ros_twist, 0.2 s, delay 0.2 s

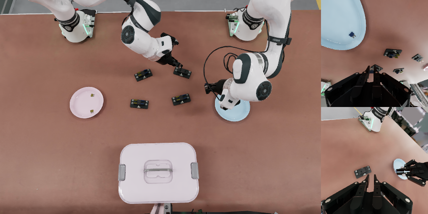R 315 96 145, -12 60 -79, 68 63 37, 18. L 417 245 107, -44 -36 -82, 44 -89 15, 16. Camera 869 28 1034, -35 -3 -94, -1 100 -2

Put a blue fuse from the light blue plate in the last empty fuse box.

right_twist: {linear: {x: 0.000, y: 0.000, z: 0.000}, angular: {x: 0.00, y: 0.00, z: 0.00}}
right_gripper: {position: 0.018}
left_twist: {linear: {x: -0.085, y: -0.117, z: -0.005}, angular: {x: -0.13, y: 0.41, z: 0.17}}
left_gripper: {position: 0.000}
